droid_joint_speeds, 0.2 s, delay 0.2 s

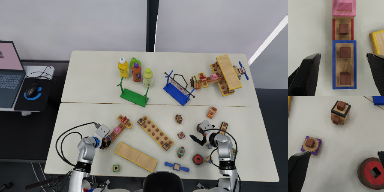R joints -26 -47 2 6 16 36 55, 326 -205 78, 54 53 -65, 70 -71 -1, 82. L joints -18 69 -1 -5 -25 53 -53, 277 262 73, 39 -32 -87, -63 -78 1, 52. Camera 41 49 1048, 44 2 -90, 2 -100 -2

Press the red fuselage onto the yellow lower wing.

[0.00, 0.00, 0.00, 0.00, 0.00, 0.00, 0.00, 0.01, -0.06, -0.11, -0.11, 0.09, 0.08, -0.07, 0.05, 0.35]
